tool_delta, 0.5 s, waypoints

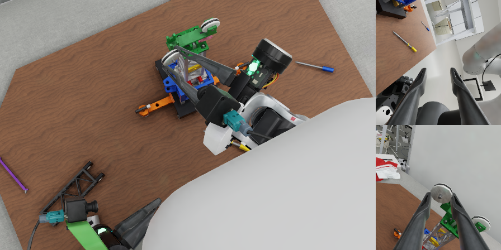R -12 513 165, -78 10 61, 54 -39 75, 23. L -49 666 -3, 72 13 68, 35 -92 -19, 29. Camera 817, 0 99 17, 100 0 0

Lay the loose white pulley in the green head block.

R500510507492492497477 L500500500500500500499
